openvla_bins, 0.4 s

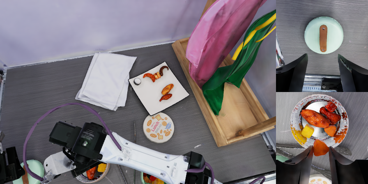R -158 223 613, -35 57 75, -52 -78 35, 32. L -431 278 605, -8 16 98, 96 -24 11, 57. Camera 769, 0 -43 -90

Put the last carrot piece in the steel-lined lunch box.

128 138 148 126 131 128 0 128 128 128 128 128 128 168
